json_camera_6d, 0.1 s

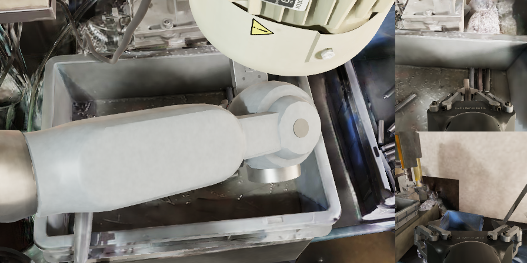R 645 61 461, -39 -65 65, 91 -37 19, 102. L 51 -34 795, -9 -10 99, 99 -14 7, 11. Camera 730, 0 -46 -89
{"right": {"position": [0.645, 0.061, 0.461], "rotation": [-0.120, -0.668, -0.735, 0.911, -0.367, 0.185], "gripper": 0.102}, "left": {"position": [0.051, -0.034, 0.795], "rotation": [-0.133, -0.984, -0.115, 0.987, -0.141, 0.071], "gripper": 0.011}}

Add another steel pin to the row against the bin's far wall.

{"right": {"position": [0.645, 0.061, 0.461], "rotation": [-0.120, -0.668, -0.735, 0.911, -0.367, 0.185], "gripper": 0.102}, "left": {"position": [0.045, -0.049, 0.809], "rotation": [-0.113, -0.986, -0.123, 0.991, -0.120, 0.056], "gripper": 0.000}}
